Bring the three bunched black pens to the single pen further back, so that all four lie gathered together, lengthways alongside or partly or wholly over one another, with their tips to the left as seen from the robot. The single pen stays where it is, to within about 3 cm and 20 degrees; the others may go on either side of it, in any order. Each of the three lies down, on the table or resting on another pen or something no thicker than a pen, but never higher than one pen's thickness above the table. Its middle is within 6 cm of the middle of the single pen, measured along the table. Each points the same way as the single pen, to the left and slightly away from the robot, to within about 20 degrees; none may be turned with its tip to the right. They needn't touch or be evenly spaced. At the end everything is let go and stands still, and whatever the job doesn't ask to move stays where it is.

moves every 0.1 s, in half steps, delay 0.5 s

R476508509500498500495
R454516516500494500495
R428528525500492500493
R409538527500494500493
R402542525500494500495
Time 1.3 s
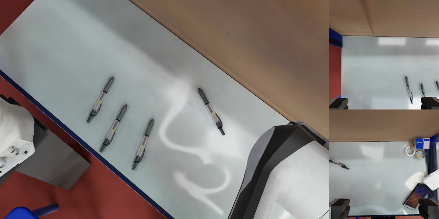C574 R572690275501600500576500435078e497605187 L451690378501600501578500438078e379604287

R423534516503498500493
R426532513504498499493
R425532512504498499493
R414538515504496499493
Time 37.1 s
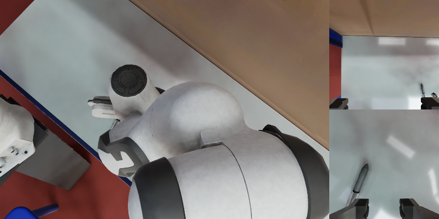C574 R483754318497600501600503492035e519613260 L451690378501600501578500438078e379604287

R487486490497524497500
R487488490497520497500
R492488491497516497500
R492492491496518498500
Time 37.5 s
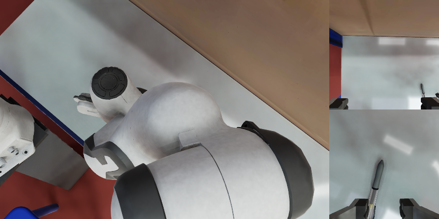C574 R474753317498600501597502476035e514613260 L451690378501600501578500438078e379604287

R492494491496520498500
R492496491496522498500
R495496491496516498500
R498496491496510498500
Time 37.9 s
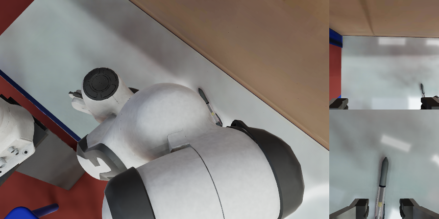C574 R471753317499600502594502466035e512613259 L451690378501600501578500438078e379604287

R502496493496506498500
R505496493496504498500
R505496493496504498500
R503494495
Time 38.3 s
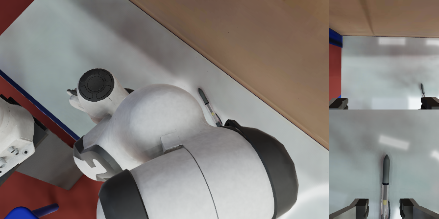C574 R469753316499600502591502459035e511613259 L451690378501600501578500438078e379604287

R503494495
R502494496
R502494496
R503492497
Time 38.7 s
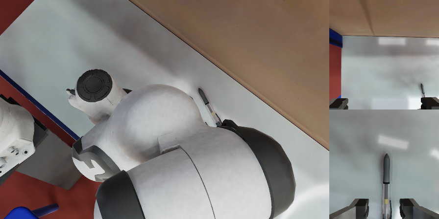C574 R468753316499600502590501456035e510613259 L451690378501600501578500438078e379604287

R503492497
R503492500
R503492500
R503512500
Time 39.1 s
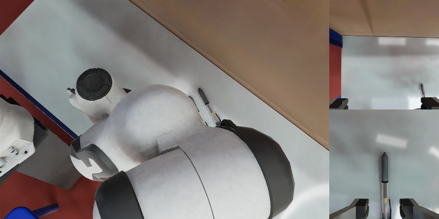C574 R469754315500600500589500454035e510613259 L451690378501600501578500438078e379604287

R502528499
R502542499
R500550497
R497548500
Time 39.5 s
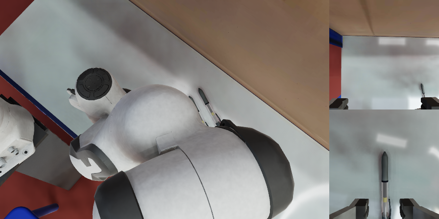C574 R469754315500600500589500454035e510613259 L451690378501600501578500438078e379604287

R496550501
R494548505
R492546506
R492544506
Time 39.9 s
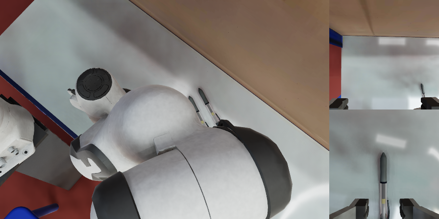C574 R469754315501600500589499455035e509613259 L451690378501600501578500438078e379604287

R491542505
R491538505
R491536505
R492534506
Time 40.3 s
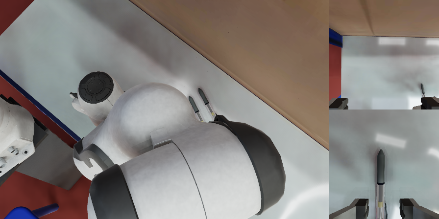C574 R470758315501600499590498456035e508615261 L451690378501600501578500438078e379604287

R492534506
R492534506
R491532505
R491530505
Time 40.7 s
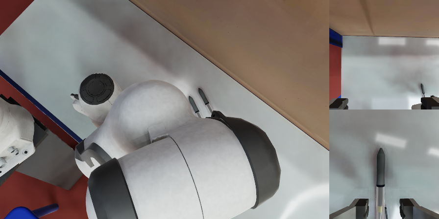C574 R470760315501600499590498456035e507616263 L451690378501600501578500438078e379604287

R493528503
R493526503
R494526505
R494524502
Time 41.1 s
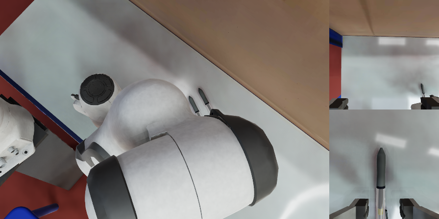C574 R470761315501600499590498456035e507617264 L451690378501600501578500438078e379604287

R495520504
R497510503
hold
R498494501
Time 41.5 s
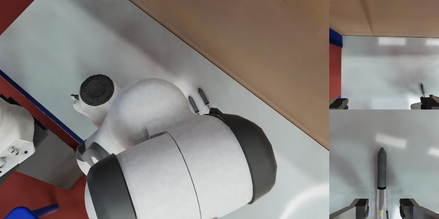C574 R470762315501600500590499456035e506618265 L451690378501600501578500438078e379604287

R500496500
R502496499
R502496499
R503496497
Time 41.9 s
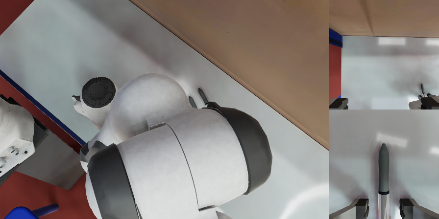C574 R469765315500600500589500455035e506620267 L451690378501600501578500438078e379604287

R503496497
R503496497
R503496497
R503496497
R503496497500500500495
R503496497500500500495
R503496497500500500493
R503496497500500500493
R503496497500500500493
R503496497500500500495
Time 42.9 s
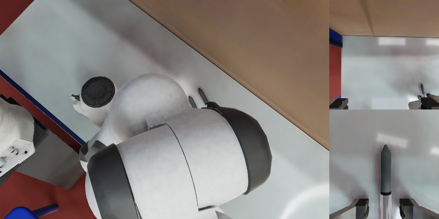C574 R469765316500600500589500455035e506620267 L451690378501600501578500438078e379604287

R503496497500500500493
R503496497500500500495
R502496499500500500495
R502496499500500500495
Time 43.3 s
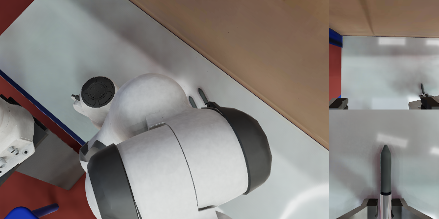C574 R469765316500600500589500455014e506620267 L451690378501600501578500438078e379604287

R502496499500500500495
R502480499500500500506
R502466499
R499446498
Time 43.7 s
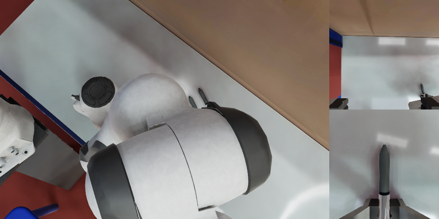C574 R469765315500600500589500455010e506620267 L451690378501600501578500438078e379604287

R497432497
R512436496497484500500
R529444495497470500500
R556464493497458500500
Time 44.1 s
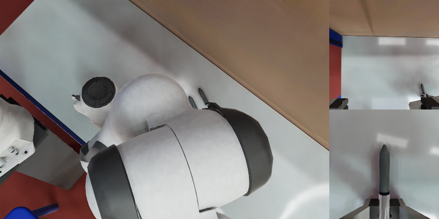C574 R469764315500600500589500455010e507619266 L451690378501600501578500438078e379604287

R576480492497452503500
R586494492497448503500
R587500494497446503500
R584504496498446504500
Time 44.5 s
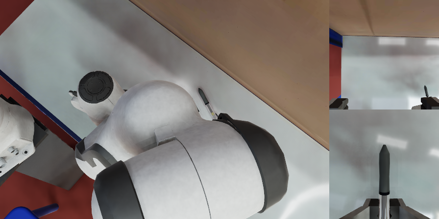C574 R469757316500600501590500456010e509615262 L451690378501600501578500438078e379604287

R580506500501444504500
R580510500501442504500
R578514501503442503500
R551510503503458503500
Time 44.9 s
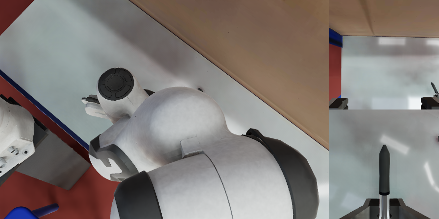C574 R480753315502600500597499477010e515611257 L451690378501600501578500438078e379604287

R539514504503458503500
R532518505501454504500
R519516508501462504500
R515522509502468506500
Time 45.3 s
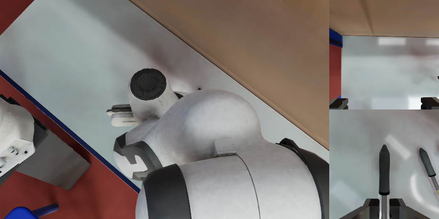C574 R497754314502600499600499508010e522610256 L451690378501600501578500438078e379604287

R510526510502470506500
R502536509501476507500
R498546510501484507500
R490550510499490508500
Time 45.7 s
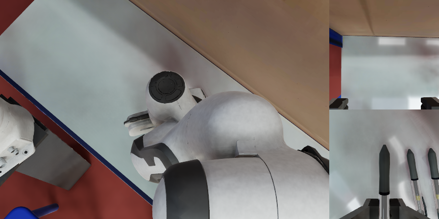C574 R504755314502600499597498526010e526610256 L451690378501600501578500438078e379604287

R487550513498494507500
R484548515499496506500
R485546520499496506500
R485544523
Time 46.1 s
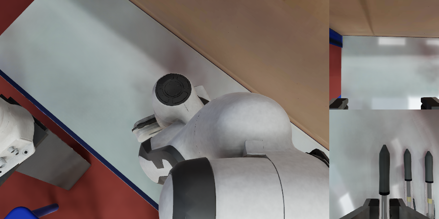C574 R508755314503600500592497539010e528610255 L451690378501600501578500438078e379604287

R485542523
R485538523
R485534523
R485528523
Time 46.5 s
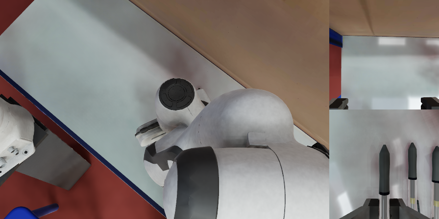C574 R509759312502600500590498543010e529613259 L451690378501600501578500438078e379604287

R486526521
R486524521
R486524521
R488524517
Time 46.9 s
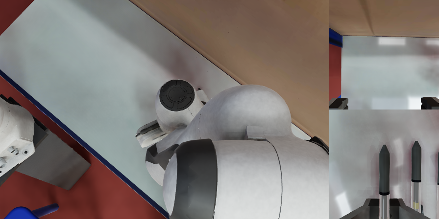C574 R509762312502600499590499543010e529614261 L451690378501600501578500438078e379604287

R490522510
R494516505
R497508500
hold
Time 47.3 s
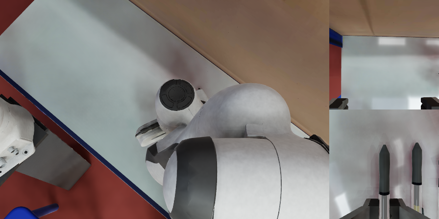C574 R508762313501600500590499543010e529615262 L451690378501600501578500438078e379604287

R502498496
R502498496
R502498496
R502498496
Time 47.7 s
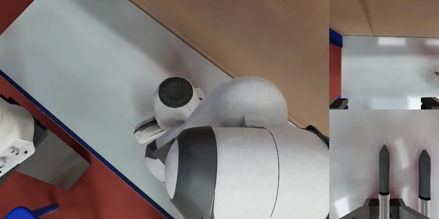C574 R507765315500600500590500543011e529618265 L451690378501600501578500438078e379604287

R502498496
R502498496
R502498496
R501498494
R501498494
R502498496500500500514
R502498496500500500511
R502498496500500500508
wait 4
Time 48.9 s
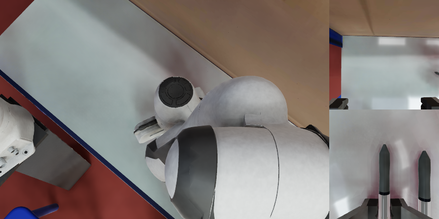C574 R507765315500600500590500543019e529618265 L451690378501600501578500438078e379604287

hold
R499482498
R499466498
R499450498
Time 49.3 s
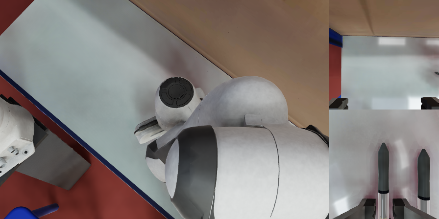C574 R507765315500600500590500543019e529618265 L451690378501600501578500438078e379604287

R503434500
R489446483
R476460468
R468478457
R470486465
R471490474
R479494484
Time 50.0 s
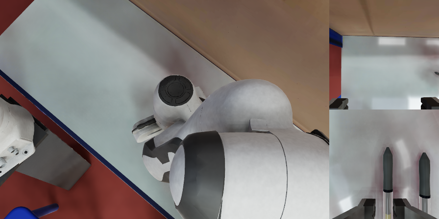C574 R506763315498600499591502542020e531617263 L451690378501600501578500438078e379604287

R487492490505502496500
R493498498505502496500
R497500503
R501504507
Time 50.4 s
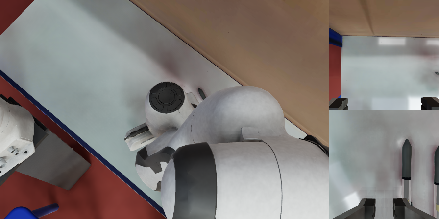C574 R501761309499600498590502544020e528614260 L451690378501600501578500438078e379604287

R501504507
R499508508
R496512508
R495514509
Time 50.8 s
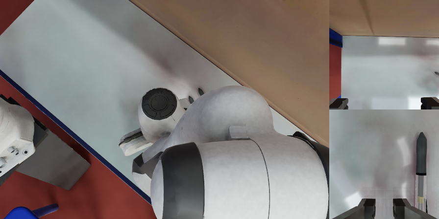C574 R499762306500600498590501543020e525614261 L451690378501600501578500438078e379604287

R493514508
R493512511
R494510512
R496508514
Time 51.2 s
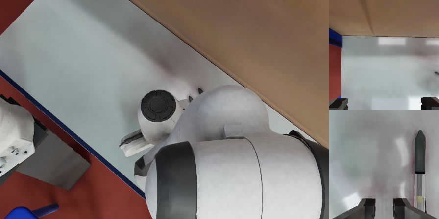C574 R499763306501600499590500543020e524614261 L451690378501600501578500438078e379604287

R494506515
R494506515
R494504515
R496504511
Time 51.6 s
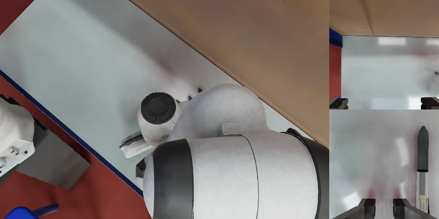C574 R499764306501600499590500543020e523615262 L451690378501600501578500438078e379604287

R498504507
R500502503
hold
hold
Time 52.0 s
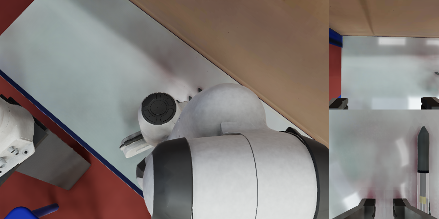C574 R499764306501600499590500543020e523615263 L451690378501600501578500438078e379604287

hold
hold
R508498504
R516498507
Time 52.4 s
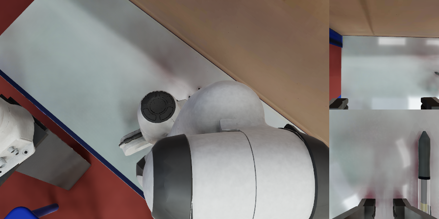C574 R499765307500600500590500543020e523616264 L451690378501600501578500438078e379604287

R530498515
R542498520
R553500524
R559500525
R544502516
R537504514
R528504513
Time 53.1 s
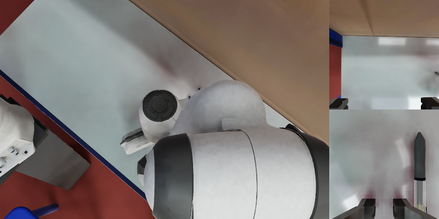C574 R500765309500600500591500542020e524616264 L451690378501600501578500438078e379604287

R526504513496496501500
R522502511
R519502508
R518502506
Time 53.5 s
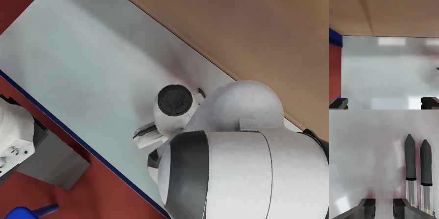C574 R508764312500600501591499541020e528616264 L451690378501600501578500438078e379604287

R518502506
R518502506
R516500507
R515500506
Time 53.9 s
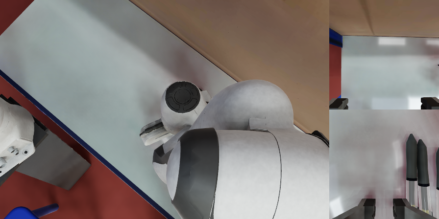C574 R511764314500600502591499542020e530617264 L451690378501600501578500438078e379604287

R511500504
R506500501
hold
hold
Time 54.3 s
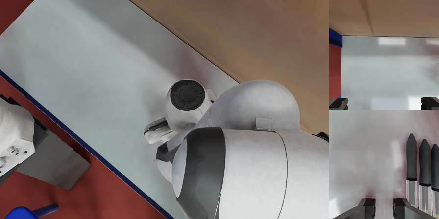C574 R513764315501600502591499542020e531617264 L451690378501600501578500438078e379604287

hold
R500490497
R497478497
R495450497
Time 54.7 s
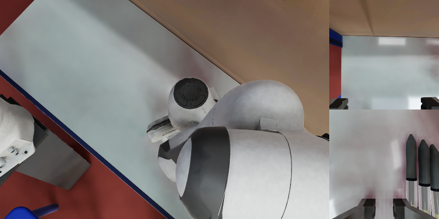C574 R515764316501600502591499542020e532617264 L451690378501600501578500438078e379604287

R495424494
R508396481
R521380462502498493500
R533384442502498490540
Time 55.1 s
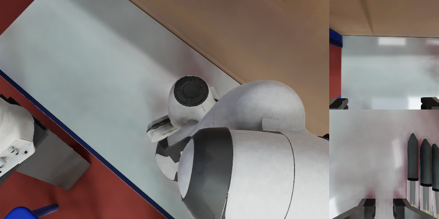C574 R515764316500600500591500542020e533617263 L451690378501600501578500438078e379604287

R539398430503498487540
R538426433503498487540
R532448441501498486523
R526468456501498486511
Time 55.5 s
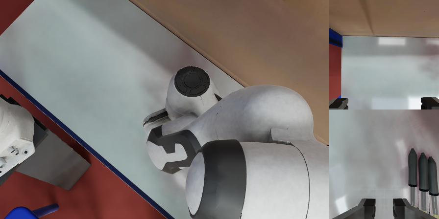C574 R512757318495600498591505542020e534614258 L451690378501600501578500438078e379604287

R520480468501498489500
R518488475501500492500
R518490478501500492500
R516490479501500492500
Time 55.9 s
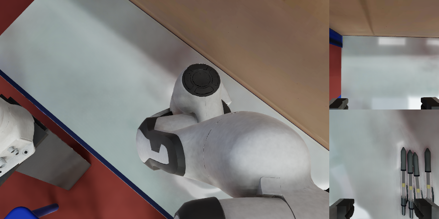C574 R514744313495600499590505542072e529605244 L451690378501600501578500438078e379604287

R516490479501500492500
R515488483501500492500
R513488487502500493500
R509490495
